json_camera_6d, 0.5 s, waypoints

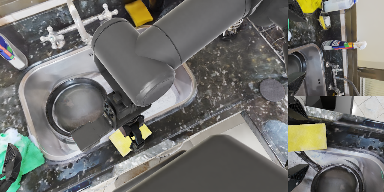R -67 103 598, -15 43 89, -59 -76 27, 101. L -380 117 496, -19 -78 59, 98 -20 6, 108. Camera 821, 0 -34 -94
{"right": {"position": [-0.067, 0.103, 0.598], "rotation": [-0.792, 0.486, -0.369, -0.592, -0.758, 0.272], "gripper": 0.101}, "left": {"position": [-0.380, 0.117, 0.496], "rotation": [-0.069, -0.591, -0.804, 0.979, -0.195, 0.060], "gripper": 0.108}}

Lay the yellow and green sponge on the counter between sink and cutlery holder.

{"right": {"position": [-0.052, 0.108, 0.595], "rotation": [-0.763, 0.538, -0.359, -0.636, -0.725, 0.265], "gripper": 0.100}, "left": {"position": [-0.380, 0.117, 0.496], "rotation": [-0.069, -0.591, -0.804, 0.979, -0.195, 0.060], "gripper": 0.108}}
